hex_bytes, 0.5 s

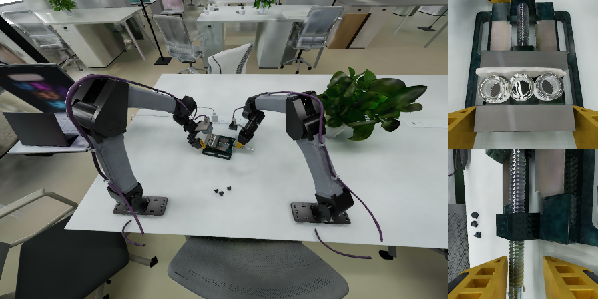R 65 524 370, -55 59 -59, 14 76 63, 28. L -99 516 404, 62 77 -16, -25 0 -97, 80. Camera 554, -1 83 55, 100 2 0

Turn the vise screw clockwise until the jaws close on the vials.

8398047D83FA83A6459468008008008008008003FB
